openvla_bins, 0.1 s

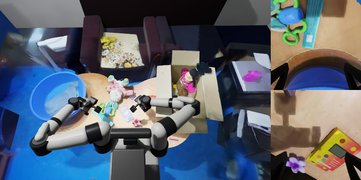R 65 135 1229, 13 45 88, -59 -68 44, 89. L -335 141 1136, 2 46 89, -48 78 -40, 89. Camera 1271, -1 -46 -89

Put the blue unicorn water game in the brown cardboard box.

123 130 129 127 121 117 253 127 128 128 128 128 128 252
